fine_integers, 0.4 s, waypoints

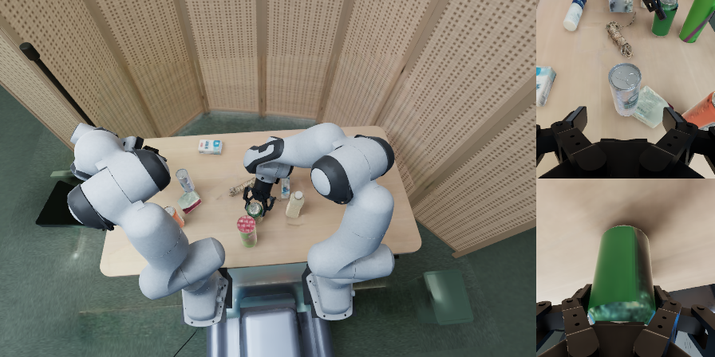R 276 42 85, -60 32 -74, -47 -88 0, 63. L 429 417 198, -6 -67 -74, -100 7 1, 85. Camera -185 6 1218, 48 -2 -88, -4 -100 0
27637,4207,8486,-26905,6800,10522,6349,42864,41688,19795,17238,-18388,6478,8498

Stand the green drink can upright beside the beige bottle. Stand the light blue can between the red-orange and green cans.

27548,4196,8599,-26827,6740,10552,8500,42574,38940,17426,17253,-18390,6459,8471
